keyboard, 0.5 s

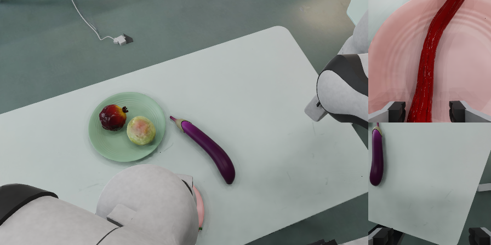R 322 651 367, 0 100 0, 76 0 65, 76. L -20 884 146, 0 100 0, 10 0 100, 44. Camera 921, 0 90 43, 100 0 0

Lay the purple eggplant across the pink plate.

R> z2 L> d43 r62 w92 e18 z17
